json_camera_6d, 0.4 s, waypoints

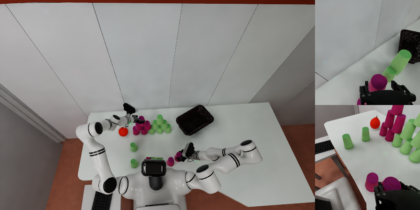R 160 367 1294, -52 22 82, 44 -75 49, 46. L -132 104 1324, 37 2 93, 81 49 -34, 61. Camera 1431, -2 -54 -84
{"right": {"position": [0.160, 0.367, 1.294], "rotation": [-0.728, -0.619, -0.294, 0.443, -0.753, 0.487], "gripper": 0.046}, "left": {"position": [-0.132, 0.104, 1.324], "rotation": [0.457, -0.874, -0.168, 0.807, 0.486, -0.336], "gripper": 0.061}}

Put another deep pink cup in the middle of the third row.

{"right": {"position": [0.087, 0.256, 1.232], "rotation": [-0.751, -0.579, -0.317, 0.392, -0.778, 0.492], "gripper": 0.035}, "left": {"position": [-0.170, 0.161, 1.290], "rotation": [0.462, -0.874, -0.147, 0.809, 0.484, -0.335], "gripper": 0.062}}
